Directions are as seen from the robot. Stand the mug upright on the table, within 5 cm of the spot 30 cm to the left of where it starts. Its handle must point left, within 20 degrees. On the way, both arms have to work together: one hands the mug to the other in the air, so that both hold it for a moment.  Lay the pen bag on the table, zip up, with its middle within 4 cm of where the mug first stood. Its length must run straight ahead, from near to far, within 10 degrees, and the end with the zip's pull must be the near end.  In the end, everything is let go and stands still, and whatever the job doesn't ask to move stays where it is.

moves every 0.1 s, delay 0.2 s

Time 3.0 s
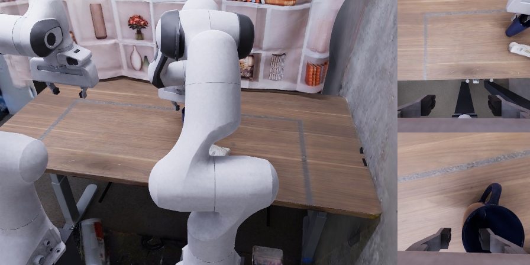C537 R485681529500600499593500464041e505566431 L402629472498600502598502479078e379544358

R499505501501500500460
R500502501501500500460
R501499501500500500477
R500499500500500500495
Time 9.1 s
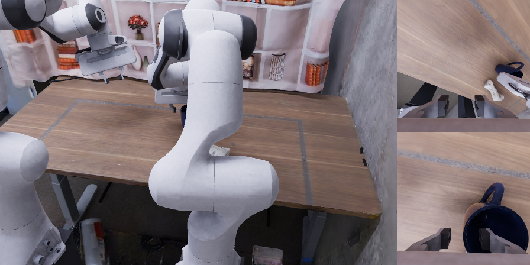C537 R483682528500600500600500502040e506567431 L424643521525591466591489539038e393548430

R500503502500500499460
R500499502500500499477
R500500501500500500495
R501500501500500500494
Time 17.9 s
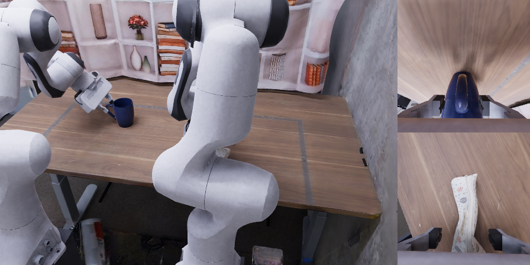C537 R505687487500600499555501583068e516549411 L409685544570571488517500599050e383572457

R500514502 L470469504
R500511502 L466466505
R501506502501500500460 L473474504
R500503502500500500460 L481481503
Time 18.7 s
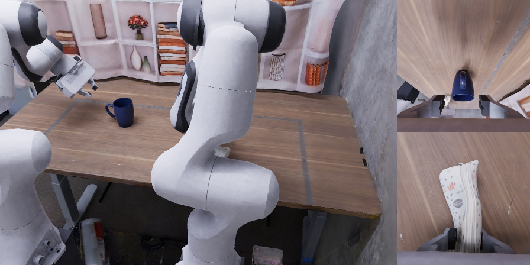C537 R505696488500600500555500583023e518555419 L393669546570571488517500599050e378568453

R500501500500500500477
hold
R500493500
R500484500500498500490
R500476503500492500490
R498474505499488500490
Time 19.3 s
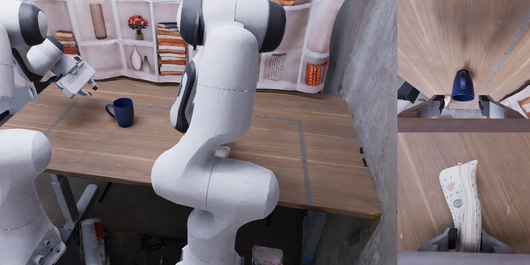C537 R505695488500600500555500584023e518554418 L393669546570571488517500599050e378568453

R496480511499483500490
R495484517499478500490
R495490521500476501490
R496494522500474501490
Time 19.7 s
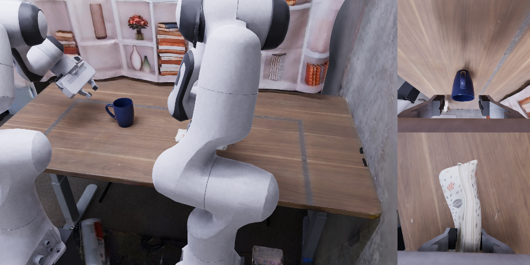C537 R504686491501600500535500594023e518551413 L393669546570571488517500599050e378568453

R495498522500474500490
R495498523499475499490
R494497523499474500490
R495498524499474500490
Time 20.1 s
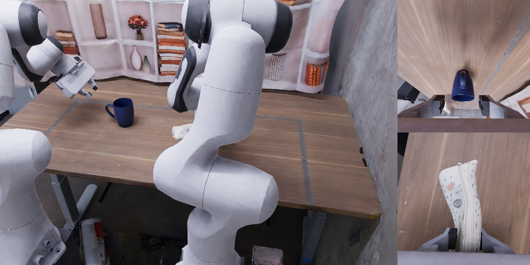C537 R502684501500600500496500600022e520554417 L393669546570571488517500599050e378568453

R496498523500475500490
R494498523500474500490
R493498523499474500490
R495498523499475500490
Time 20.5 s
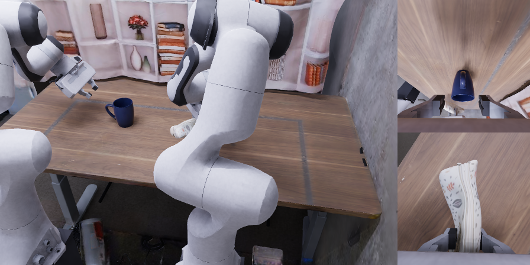C537 R499684510500600500457500590022e523559422 L393669546570571488517500599050e378568453

R495500524499474500490
R495501523500474500490
R495504522500475500490
R494507520499475500490
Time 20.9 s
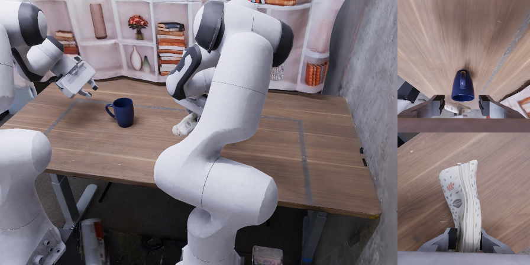C537 R497684520501600500425500567022e526565428 L393669546570571488517500599050e378568453

R496513516499480500490
R497518513500485500490
R498518506500490500490
R499515502500495500490
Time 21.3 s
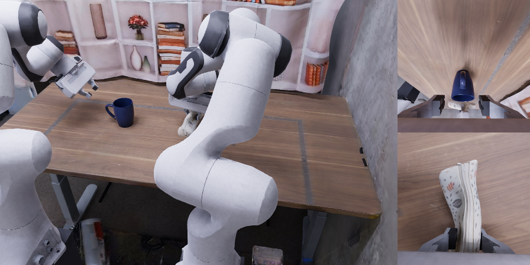C537 R495689527500600500408500539022e528573433 L393669546570571488517500599050e378568453

R499508501
R499505501
R499502502
hold
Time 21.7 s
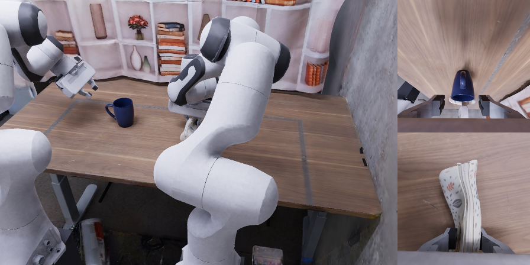C537 R495695528500600499405500532022e528577436 L393669546570571488517500599050e378568453

hold
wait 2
R499500500500500500540
R499500500500500500540
R500500500500500500540
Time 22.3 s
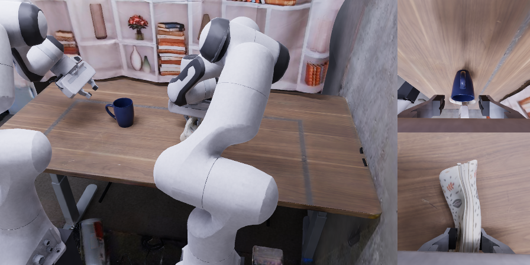C537 R495696528500600500405500532024e528578436 L393669546570571488517500599050e378568453

R500498501500500500520
hold
hold
hold
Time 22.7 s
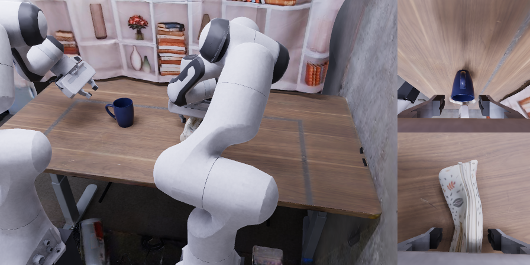C537 R495696529500600500405500532066e528578436 L393669546570571488517500599050e378568453

hold
R500482499
R500465499
R501451499
R500452498
R500456498
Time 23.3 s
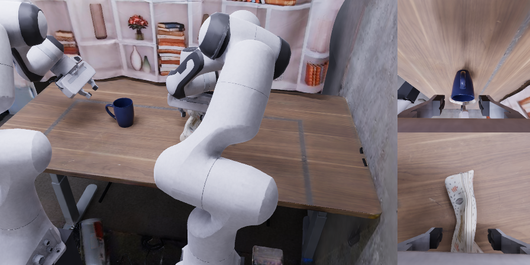C537 R495686529501600500405501532066e527573433 L393669546570571488517500599050e378568453

R501456498
R500474499
R500494499
R500507500
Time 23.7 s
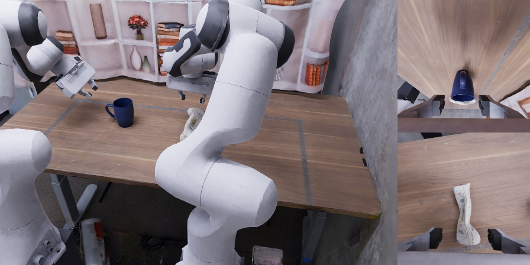C537 R495667529501600500405501532066e526564426 L393669546570571488517500599050e378568453

R501503501
R501499501
hold
hold
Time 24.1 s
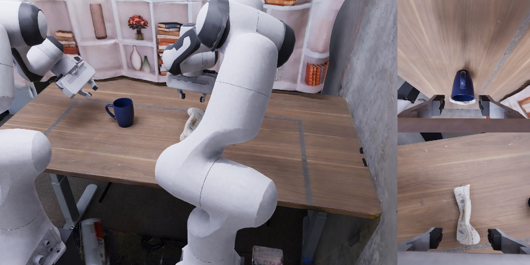C537 R495667528500600499405500532066e526563426 L393669546570571488517500599050e378568453

hold
hold
hold
hold
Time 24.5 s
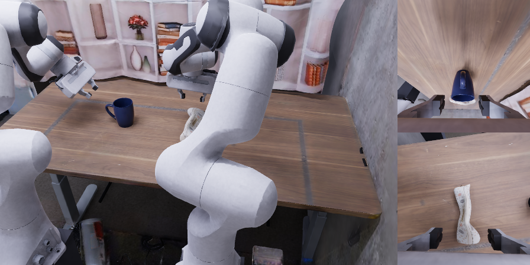C537 R495667528500600499405500532066e526563426 L393669546570571488517500599050e378568453

hold
hold
hold
hold
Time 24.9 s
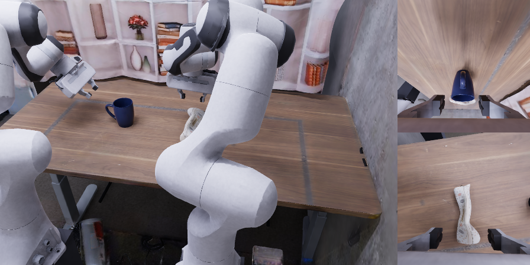C537 R495667528500600499405500532066e526563426 L393669546570571488517500599050e378568453

hold
hold
hold
hold
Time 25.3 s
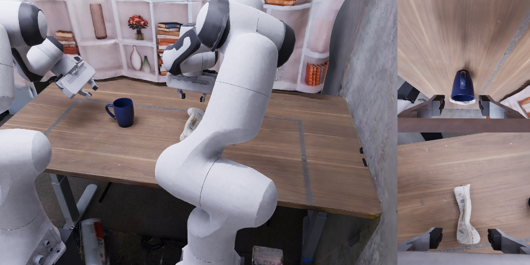C537 R495667528500600499405500532066e526563426 L393669546570571488517500599050e378568453

done
